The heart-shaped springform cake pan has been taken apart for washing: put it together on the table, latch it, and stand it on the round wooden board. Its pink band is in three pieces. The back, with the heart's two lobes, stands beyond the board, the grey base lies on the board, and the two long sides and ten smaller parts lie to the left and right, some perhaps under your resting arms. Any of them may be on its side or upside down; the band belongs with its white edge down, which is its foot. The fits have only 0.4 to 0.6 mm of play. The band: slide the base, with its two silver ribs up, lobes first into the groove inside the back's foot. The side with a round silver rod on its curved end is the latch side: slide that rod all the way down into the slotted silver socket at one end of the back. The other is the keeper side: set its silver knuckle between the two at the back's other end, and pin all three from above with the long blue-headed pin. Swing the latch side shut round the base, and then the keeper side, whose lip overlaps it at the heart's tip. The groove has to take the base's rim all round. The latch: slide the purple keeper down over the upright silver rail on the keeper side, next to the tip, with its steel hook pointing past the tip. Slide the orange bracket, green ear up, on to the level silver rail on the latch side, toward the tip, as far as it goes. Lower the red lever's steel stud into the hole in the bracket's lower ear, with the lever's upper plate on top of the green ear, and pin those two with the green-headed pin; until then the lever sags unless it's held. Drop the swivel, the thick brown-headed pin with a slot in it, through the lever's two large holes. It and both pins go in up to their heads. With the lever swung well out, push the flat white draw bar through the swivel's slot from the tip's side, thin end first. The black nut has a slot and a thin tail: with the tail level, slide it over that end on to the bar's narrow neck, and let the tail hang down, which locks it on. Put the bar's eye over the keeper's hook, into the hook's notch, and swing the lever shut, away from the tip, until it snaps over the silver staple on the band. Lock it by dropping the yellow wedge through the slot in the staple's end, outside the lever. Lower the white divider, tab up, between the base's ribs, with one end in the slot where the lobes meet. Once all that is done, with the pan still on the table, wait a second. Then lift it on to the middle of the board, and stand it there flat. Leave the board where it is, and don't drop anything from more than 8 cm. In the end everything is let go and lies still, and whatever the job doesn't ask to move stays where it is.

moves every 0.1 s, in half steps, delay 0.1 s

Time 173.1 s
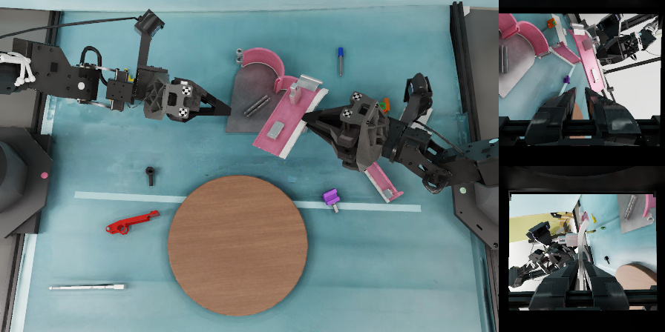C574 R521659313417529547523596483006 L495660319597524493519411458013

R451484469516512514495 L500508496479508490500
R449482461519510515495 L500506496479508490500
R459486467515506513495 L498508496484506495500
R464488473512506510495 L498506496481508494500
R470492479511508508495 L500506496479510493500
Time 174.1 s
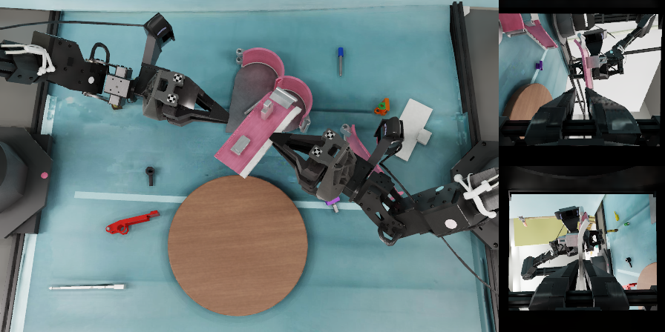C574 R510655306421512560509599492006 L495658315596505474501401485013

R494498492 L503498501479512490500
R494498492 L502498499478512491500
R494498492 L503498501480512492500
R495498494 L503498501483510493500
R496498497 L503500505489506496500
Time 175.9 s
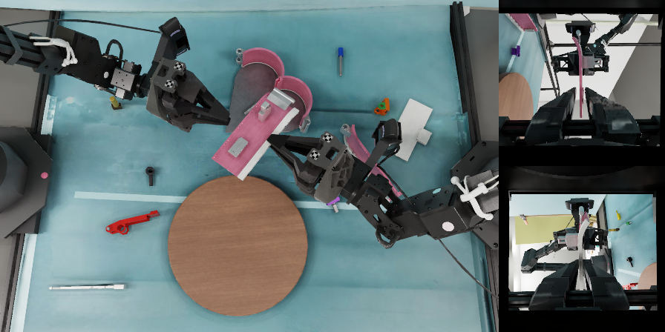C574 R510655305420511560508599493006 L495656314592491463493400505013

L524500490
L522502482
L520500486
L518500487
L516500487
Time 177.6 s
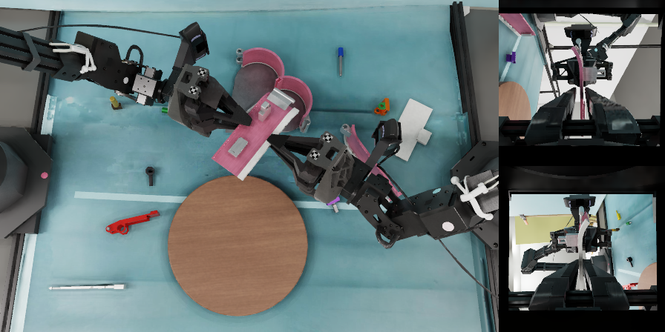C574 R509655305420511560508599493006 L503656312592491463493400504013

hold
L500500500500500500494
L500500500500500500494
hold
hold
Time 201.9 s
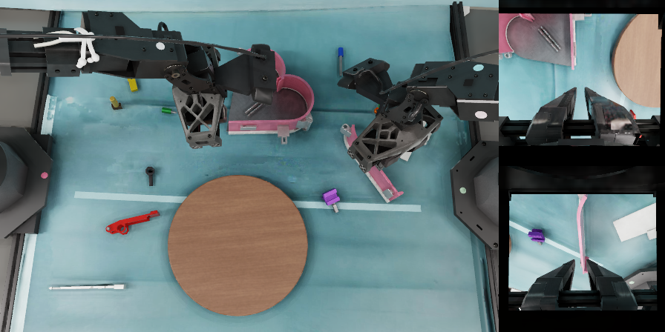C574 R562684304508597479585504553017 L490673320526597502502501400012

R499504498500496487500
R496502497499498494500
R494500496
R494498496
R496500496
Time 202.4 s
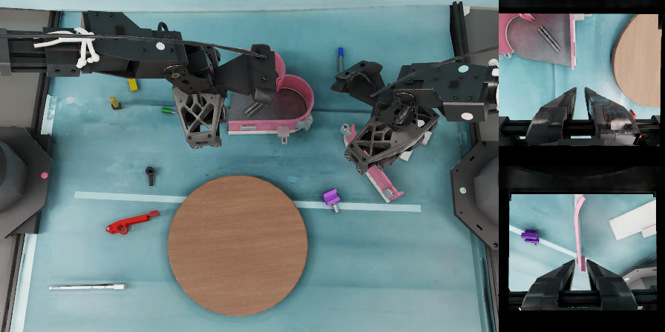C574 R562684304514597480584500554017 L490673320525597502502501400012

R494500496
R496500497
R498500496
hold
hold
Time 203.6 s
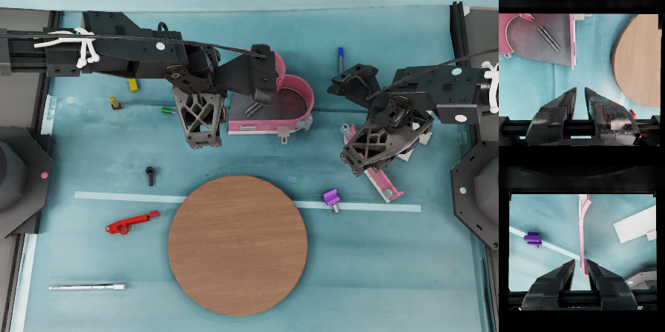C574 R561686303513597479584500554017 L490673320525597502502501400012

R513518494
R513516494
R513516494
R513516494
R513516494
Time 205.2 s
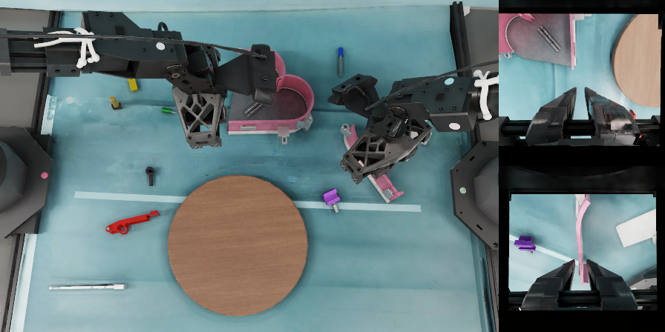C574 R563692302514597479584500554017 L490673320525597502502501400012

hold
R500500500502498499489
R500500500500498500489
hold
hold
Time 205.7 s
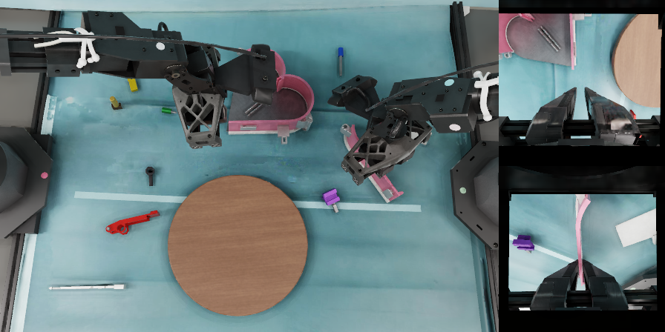C574 R563692302515597479583499555003 L490673320525597502502501400012

hold
hold
R500500500500500500496
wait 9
R498482501 L497500504504500496500
R499466503 L494502510510498493500
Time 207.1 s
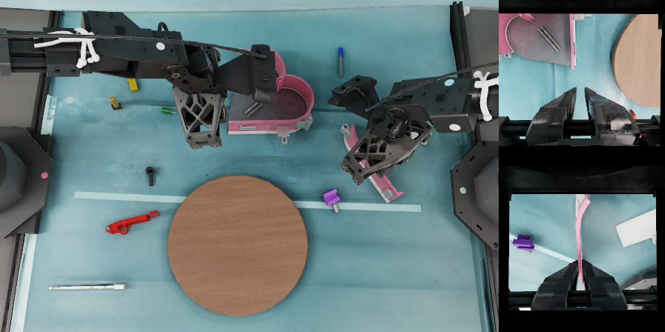C574 R563692302515597479583499555003 L490674320526597502502501400012

R496450502 L488498521519498484500
R489440505503502505498 L486496530524498477500
R466444513504506509498 L480496537530500471540
R445450519506510513498 L479498542533502468540
R427454523505514515498 L479496539529504468540
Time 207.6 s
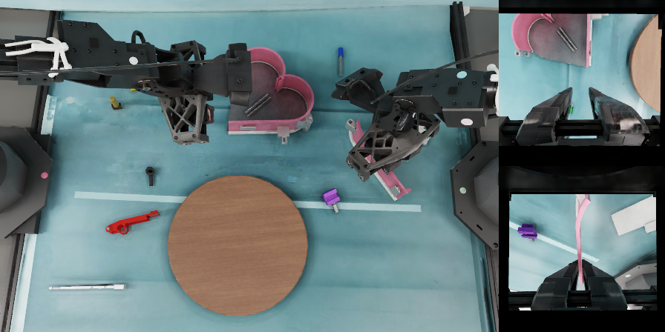C574 R561683302514597479584499554003 L486675327541589520505519402045

R420454527506516517498 L479498538523506470520
R421458526504516513498 L479500538521504474508
R418460528504516512498 L479500538516504474500
R417462530504518512498 L477500538516506474500
R417460530504520512498 L476500541513504473500
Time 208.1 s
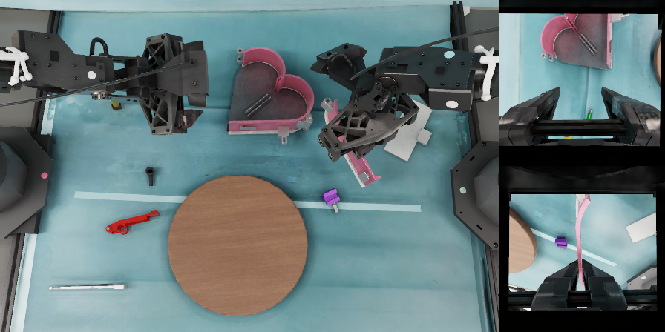C574 R547676306505598481589504546003 L482675334557577529506532405064

R439470521503514510498 L485500528509502482500
R440470523502514508498 L484502526504504482500
R428468527502518508498 L480502532504506478500
R418464532501520511498 L472504543503504474500
R438470524503514510498 L478504531503504483500
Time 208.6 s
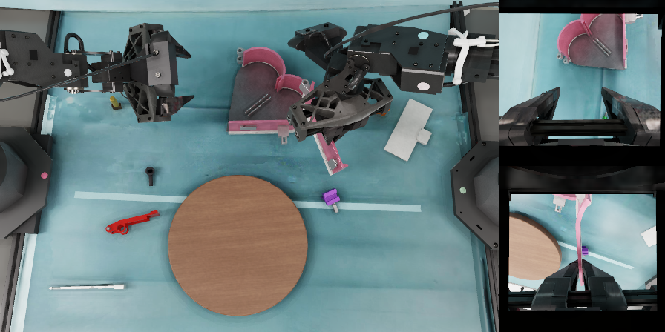C574 R532671311499598481594508534003 L477675343572562532510537407064

R439472526502516508498 L479506526499506485500
R428470530500520509498 L479508526493506481500
R417468535500522509498 L472510538491504478500
R439472526502516508498 L480510528493504486500
R437476527502516508498 L480510523490504485500
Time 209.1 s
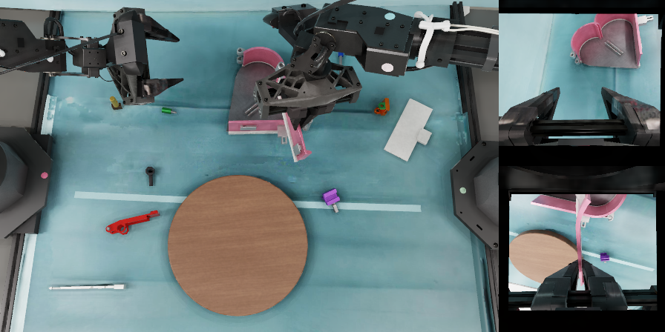C574 R520668315494598481597510524003 L472675349580553529511534407064

R428476531500520509498 L479510524484508481500
R416476538500524509498 L470510535480506479500
R441476530500518509498 L478508527486504485500
R439482530499520507498 L485504523486506485500
R429486533498524505498 L487502524482510482500
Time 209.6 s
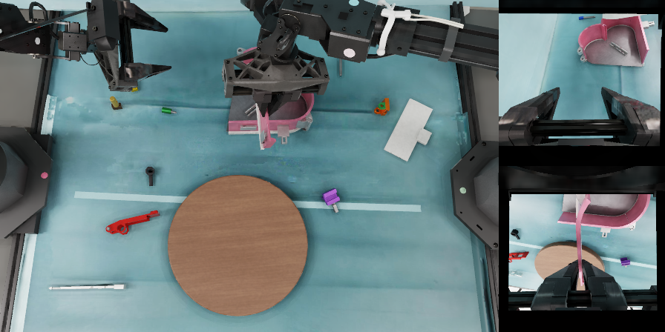C574 R508667320490598481599512511003 L467677354587545520510523403064

R420490540498528505498 L482502536480508479500
R444484530499520507498 L487500527488504486500
R446492531498522505498 L488500521487506487500
R439500535497528504498 L488500521483512484500
R437504536497528504498 L483500529483510484500
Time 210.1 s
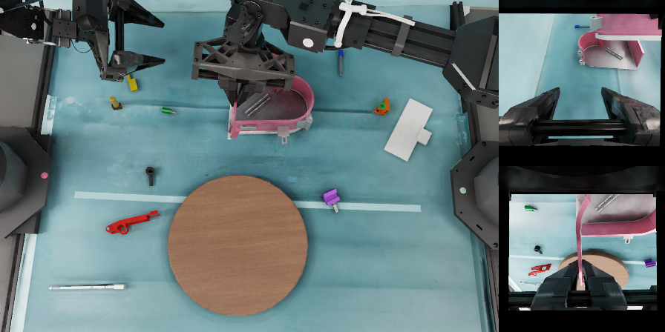C574 R494671327488597479599510491003 L464678359594535507504509401064

R445516537496528502498 L485498528487508487500
R448526535495530498498 L489498519490508489500
R459518530496526500498 L493498513493506490500
R472518525495522498498 L496498509495502494500
R479512520497520499498 L499498507
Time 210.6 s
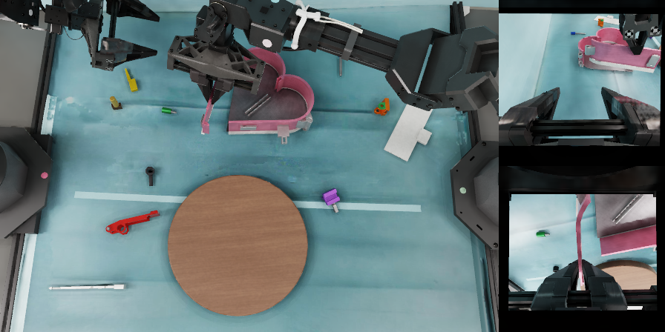C574 R485682332490597477596504473003 L462678362596528500499502400064

R484506517497516499498 L500498504
R488494513498510501498 L499498507
R492488511499508503498 L499496507
R492488511502506504498 L500498504
R494490510503504505498
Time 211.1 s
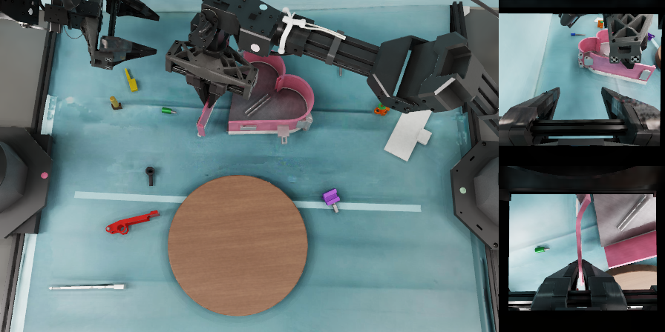C574 R484689333493596474594497465003 L462677362596528499499501400064

R492488511504504507498
R495488512504504507498
R496488511503504505498
R496486511503502505498
R498490510503502505498
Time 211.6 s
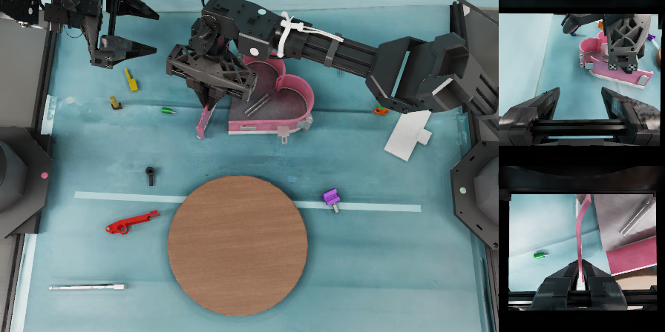C574 R484692333492596474593498464003 L462677363596527500499501400064

R498490510503502505498
R498488510
R498488510
R498488510
R498488510
R498488510
R498490510
R498490510
R498490510
R498490510
R498490510
R498490510
R498490510
R498490510
R498488510
R498490510
R502494513
R504498516
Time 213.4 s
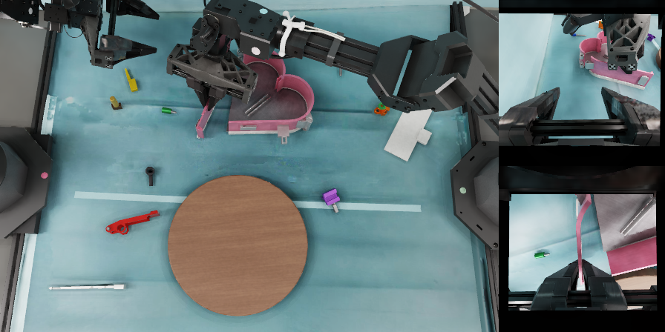C574 R484692333491596474593499464003 L462677363596527500499501400064

R506502517500500504498
R504500516
R504500516
R504498516
R504500516
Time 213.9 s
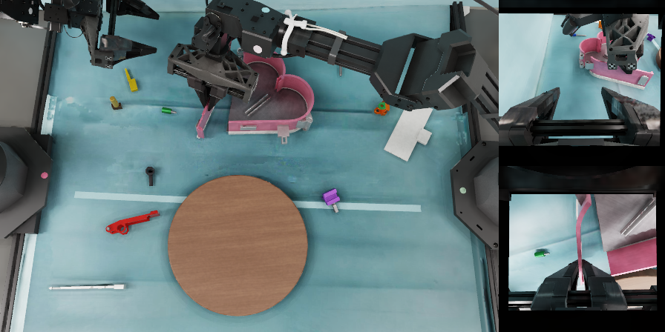C574 R484692333490596473593500464003 L462677363596527500499501400064

R504498516
R504500516
R504500516
R504500516
R504500516
R504500516
R504500516
R504500516
R504500516
R504498516
R504498516500502500498
R507498519
R513498521
R516500523
R520498526
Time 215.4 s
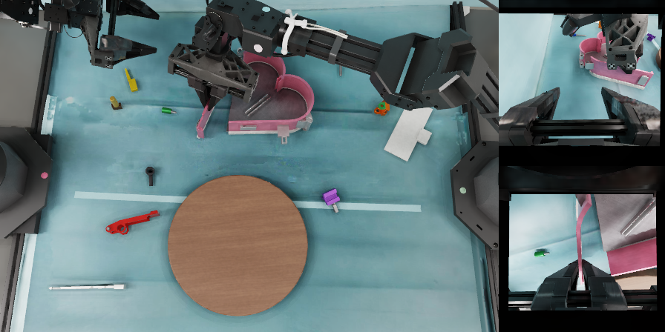C574 R484692333489595472593500465003 L462677363596527500499501400064

R523498529
R527498531
R524498530
R519498529
R516498528
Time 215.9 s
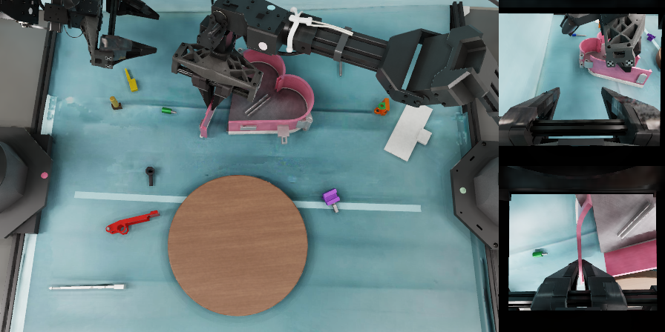C574 R485692333488595471594501465003 L462677363596527500499501400064

R516498528
R516498528
R516498528
R513498527
R516498528
R516498528
R516498528
R513498527
R513498527
R516498528
R516498528
R513500525
R507498523
R504500521501504497498
R500502518498504496498
R498502514
R495502512
R497504513
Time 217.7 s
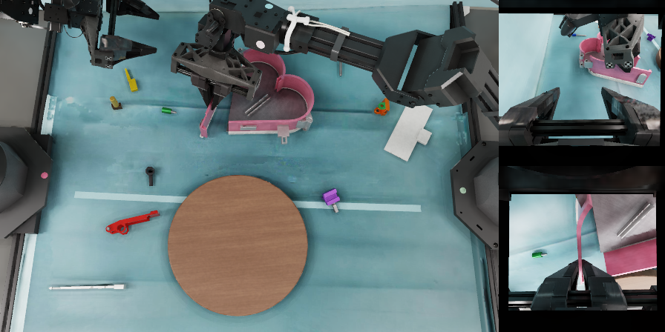C574 R485692333490595470594499465003 L462677363596527500499501400064

R497502513
R497502513
R499504512
R499504512
R499502512
R499502512
R499504512
R499504512
R499502512
R499504512
R499504512
R499504512
R499504512
R499504512
R499500512500502500498
R499498512
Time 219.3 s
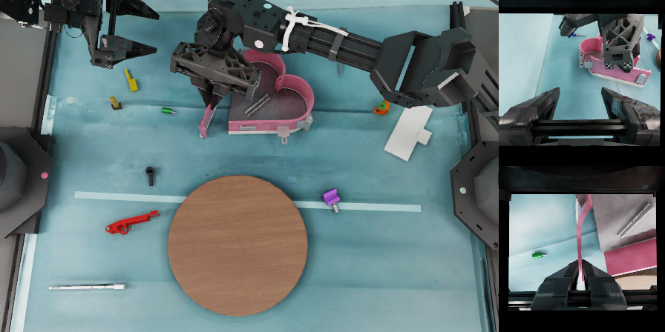C574 R485692333491595469594498465003 L462677363596527500499501400064

R504498513
R508498516
R512498519
R514496520
R519498524
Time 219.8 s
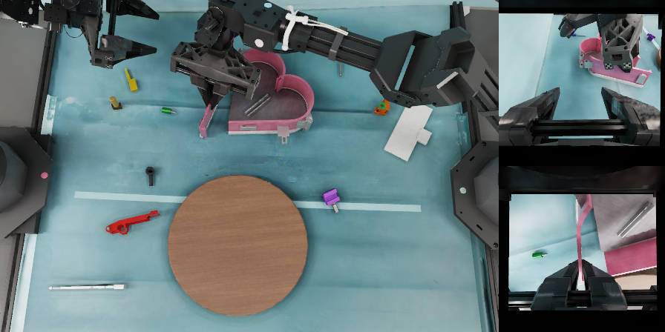C574 R485692333490594469594499465003 L462677363596527500499501400064

R522496527
R521498525
R518496527
R514496524
R514498524
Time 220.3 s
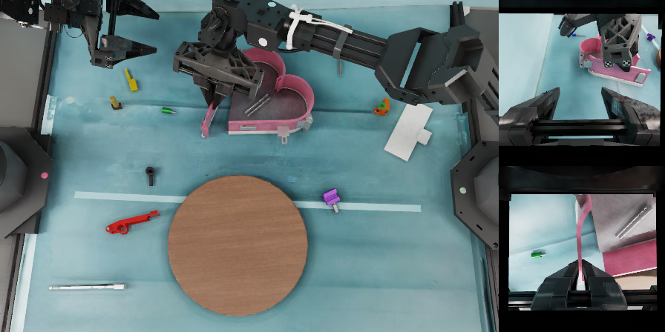C574 R486692334489594469594499466003 L462677363596527500499501400064

R514496524
R514498524
R514496524
R514496524
R514496524
R514498524
R514496524
R514496524
R515498526
R514496524
R514498524
R509500522
R504500518501504497498
R503502519
R498502514500504500498
R493504513
R492506511
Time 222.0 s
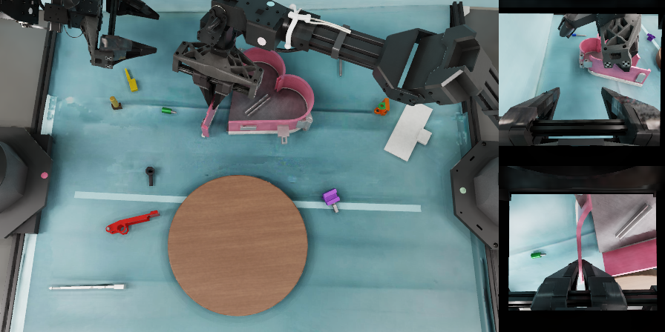C574 R486692334490594467594498466003 L462677363596527500499501400064

R494504510
R496504511
R498504510
R498504510
R498504510
R498504510
R498504510
R498504510
R498504510
R498504510
R498504510
R498504510
R498504510
R498504510
R498504510
R498504510
R498502510501504502498
R498498510500504500498
R503498510
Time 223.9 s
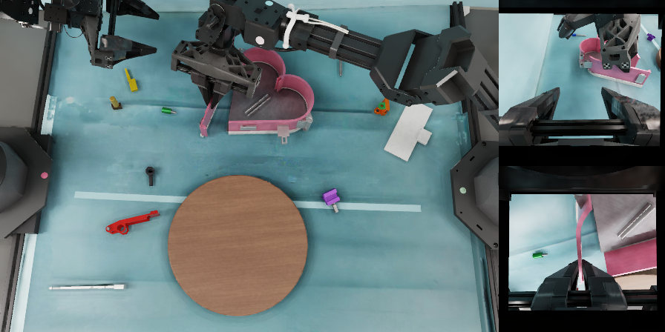C574 R485692334490594467594498465003 L462677363596527500499501400064

R507498514
R512500514
R515498517
R519496520
R523498524
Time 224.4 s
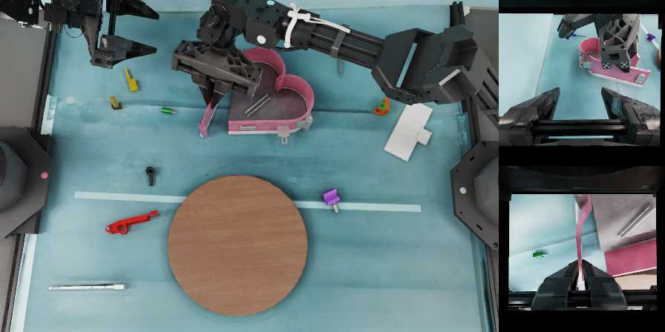C574 R485692334488593466594499465003 L462677363596527500499501400064

R521498523
R516496523
R514496524
R514498524
R514496524
R514498524
R514498524
R513496522
R514496524
R513498522
R513498522
R514496524
R513496522
R513498522
R513496522
R507496519
R502498517500504500498
R502498517
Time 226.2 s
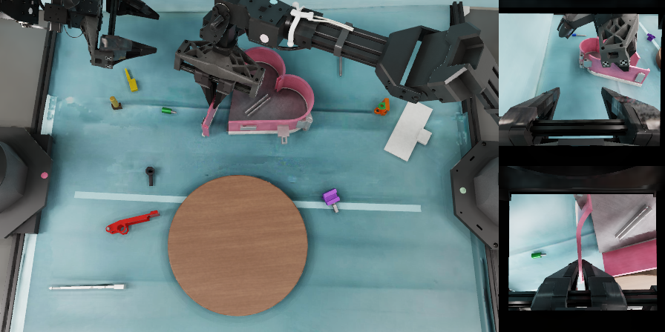C574 R486692334488593466594499465003 L462677363596527500499501400064

R497496513
R491496509
R491498509501502502498
R493500508
R494506505
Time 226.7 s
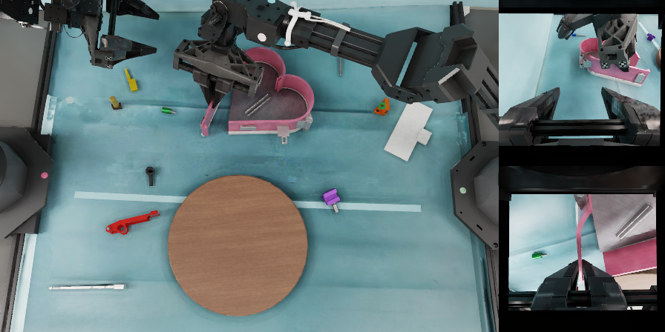C574 R486692334489593465593498465003 L462677363596527500499501400064

R494506505
R496506504
R496506506
R497506508
R499506507
R498506505
R498506505
R498506505
R499506507
R498506505
R498506505
R498506505
R498506505
R498506505
R498502505
R499498507500500500498
R502498508
R508500512
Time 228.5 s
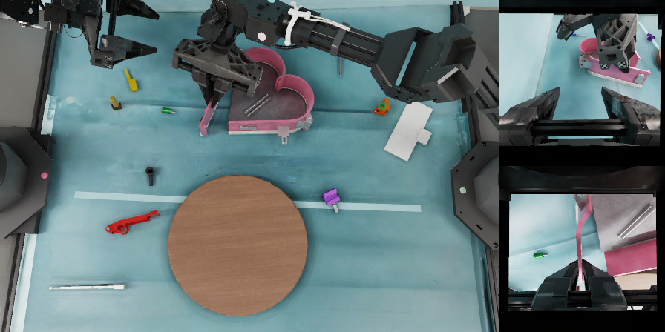C574 R485692334488593464593498464003 L462677363596527500499501400064

R511498513
R514498515
R518498518
R521498521
R520496521
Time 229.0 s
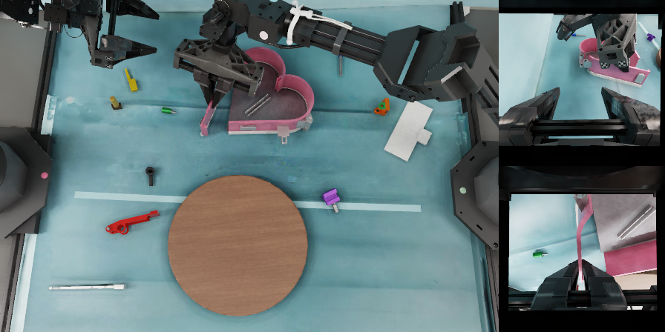C574 R486692334487592464594500465003 L462677363596527500499501400064

R517496521
R514498520
R513496521
R513496521
R513498521
R513498521
R513498521503504496498
R513498521
R514498520
R514500520
R513498521
R513498521
R511496521
R513498521
R513498521
R513498521
R504496518
R498496514500504500498
R499498512
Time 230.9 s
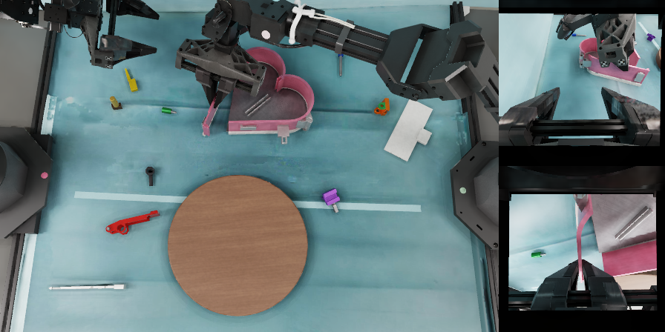C574 R487692334487592464594499466003 L462677363596527500499501400064

R496496509
R490496507
R489496505500504500498
R490500503
R493506504
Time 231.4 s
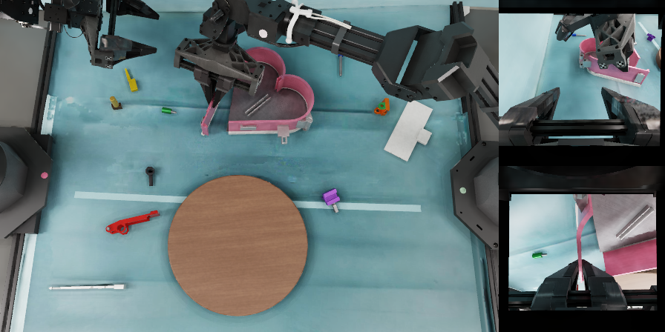C574 R486692335488592462594498465003 L462677363596527500499501400064

R495506503
R495506503
R496506502
R497506504
R497506504
R497506504
R497506504
R497506504
R496506502
R497506504
R496506502
R496506502
R496506502
R496506502
R497506504
R496504502
R496506502
R496502502
R498498501500500500498
R503500505
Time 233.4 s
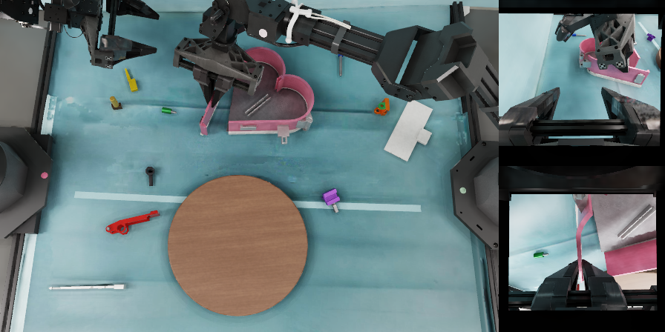C574 R485692335487592462593498464003 L462677363596527500499501400064

R506500508
R510498511
R515498513
R519496515
R521498519
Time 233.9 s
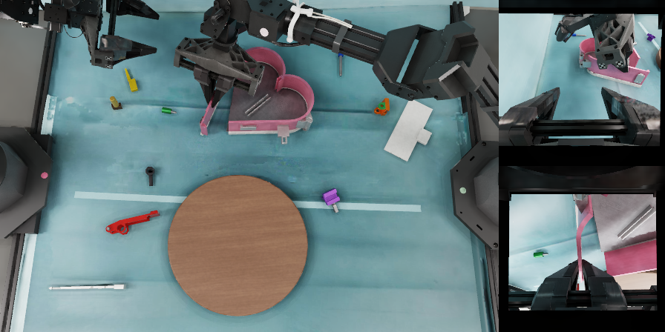C574 R486692335486591461594499465003 L462677363596527500499501400064

R518498518
R515498517
R514498520
R514498520
R513498518
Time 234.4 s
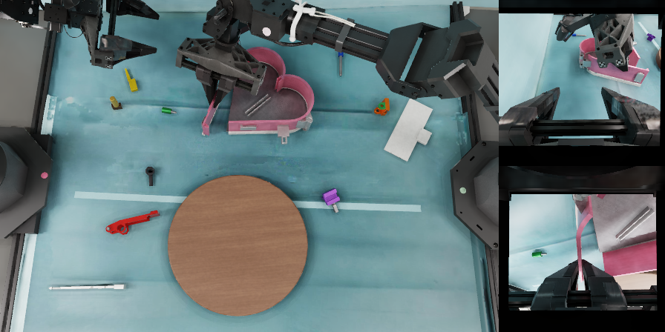C574 R487692335486591461594499465003 L462677363596527500499501400064

R513496521
R513496518
R513496521
R513496518
R513496518
R513498521
R512496519
R512496519
R512496519
R512496519
R512496519
R512496519
R512494519
R512494519
R512494519
R512494519
R511494517
R511494517
R509492518
R509492518
R509492518
R509494518
R508494516
R509492518
R509494518
R509492518
R508494516
R509494518
R509492518
R509492518
R509492518
R508492516
R509492518
R511494521
R513492522
R514492524
R516494528
R514492529
R514494529
R513492525
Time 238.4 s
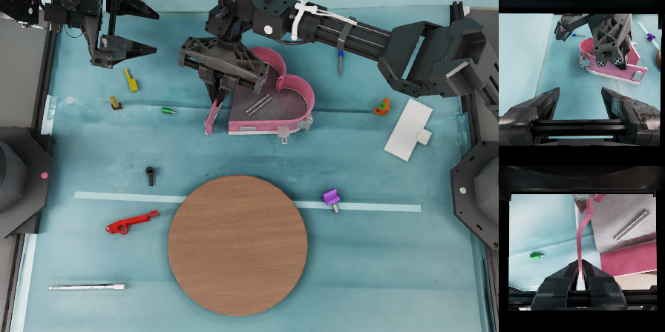C574 R488692335487591461594499466003 L462677363596527500499501400064

R511492526
R511492526
R511492526
R511494526
R510494524
R510492524
R510494524
R509494522
R509494522
R511494521
R508494521
R506492521
R505492520
R505494520
R507494519
R507494519
R507494519
R505494520
R505494520
R507494519
R507494519
R507494519
R509494518503502501498
R512494519503498501498
R513494516503496501498
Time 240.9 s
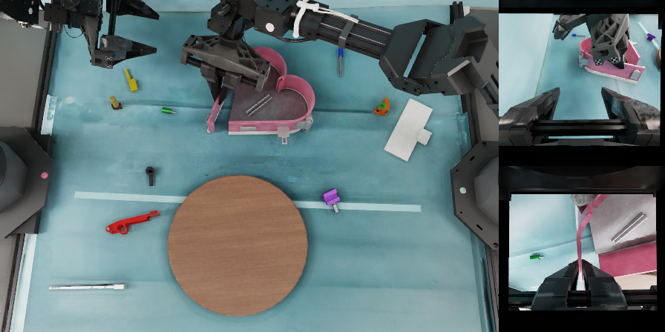C574 R489692336487591461594499466003 L462677363596527500499501400064

R514494515503494501498
R513494513503494501498
R513494512502494499498
R512492510502492499498
R513494507502492499498
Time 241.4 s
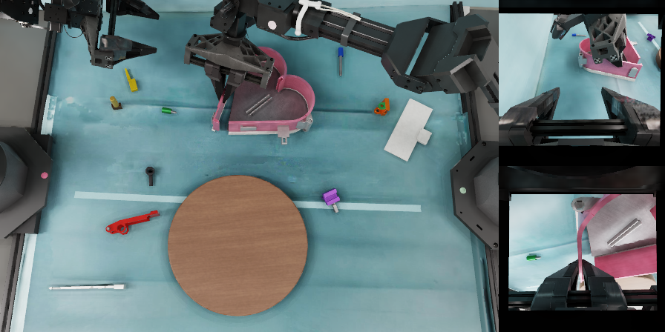C574 R491692337490591461596498471003 L462677363596527500499501400064

R509494504503492501498
R509494504503492501498
R507494505
R504494504
R504494503
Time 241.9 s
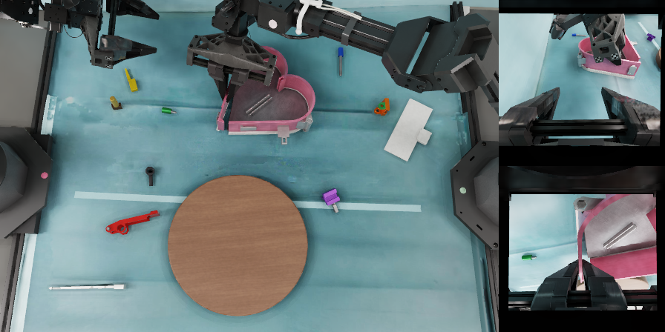C574 R492692337491591460597499475003 L462677363596527500499501400064

R504494503
R502494504
R502494504
R504494503
R504494503
R504494503
R502494504
R502494504
R504494503
R504494503
R502494504
R502494504
R504494503
R503494501
R502492499
R500492496
R497492495
R497492495
R497492495
R499492494
R499492494
R497492495
R497492495
R497492495
R499494494
R499494494
R497494495
R497494495
R499492494
R499492494
R496492493
R495492489
R496494488
R497494490
R496492491
R496492491
R496492491
R497494490
R496492491
R496492491
R497494490
R496492491
R496492491
R496492491
R497494490
R496492491
R495492489
R493490486
R495492485
R494490487
R496492487
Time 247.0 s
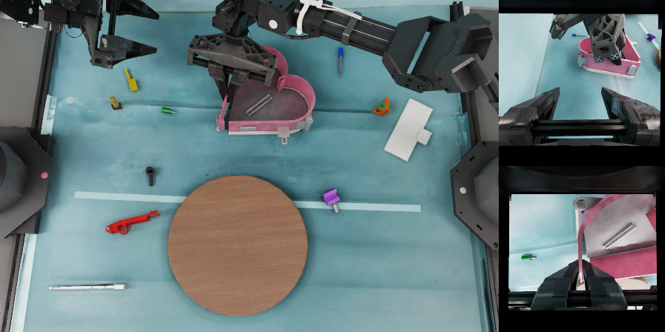C574 R492692337491592461597498475003 L462677363596527500499501400064

R496492487
R493492486
R494490487
R493492486
R496492487
R496492487
R494492487
R493490486
R494492487
R496492487
R495492485
R493492486
R494490487
R495492485
R496492487
R494492487
R494490487
R495492485
R496492487
R494492487
R494490487
R496492487
R496492487
R496494493
R499494498
R499496498
R498496496
R497494495
R499496494
R497496495
R497496495
R497496495
R499496494
R497494495
R497496495
R499496494
R497496495
R497496495
R499496494
R497496495501498502514
R497494495501498502509
R495490494501500502505
R492486493
R493486495
R493488495
R493488495
R493488495
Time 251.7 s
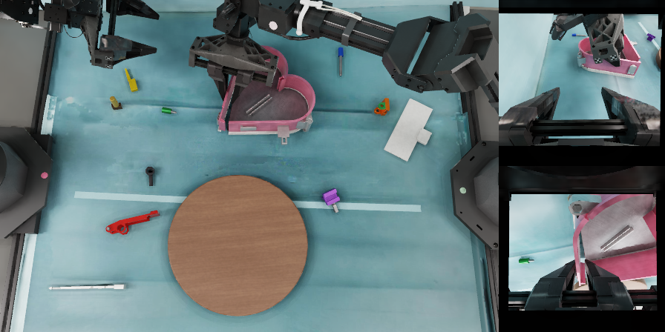C574 R493694337493592461597497475012 L462677363596527500499501400064

R494490496
R495490498
R498492501
R496492502
R496492502
R496492502
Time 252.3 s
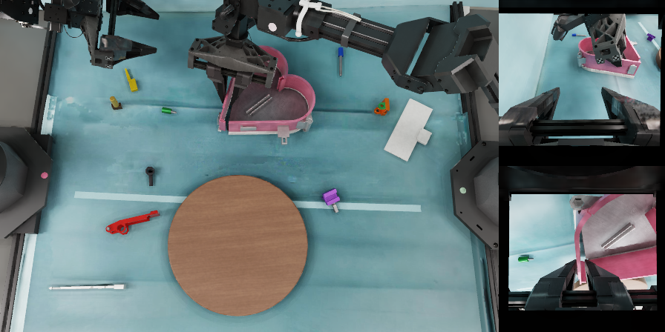C574 R493693337493592461597497475012 L462677363596527500499501400064

R498494501
R498496501
hold
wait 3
R500500500500500500508
R500500500500498500508
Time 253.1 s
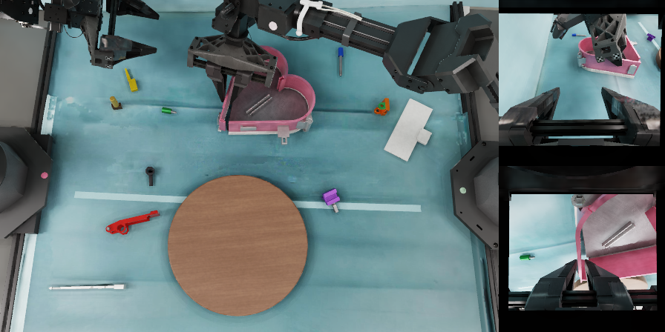C574 R493692337492592461597498475014 L462677363596527500499501400064

R500500500500498500505
hold
hold
R502504499
R504488507
R504472513
